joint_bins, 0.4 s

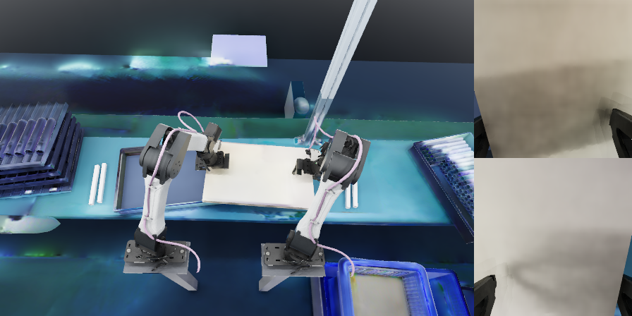R joints -25 126 68 -33 -21 -21, 346 -321 120, 14 33 -93, -4 -94 -34, 89. L joints -22 126 71 -25 9 -21, 367 55 126, 10 -21 -97, -4 -98 20, 90. Camera -182 -28 1141, 51 0 -86, 2 -100 2

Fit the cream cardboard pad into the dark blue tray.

159 121 118 143 132 153 255 156 116 103 135 136 148 254
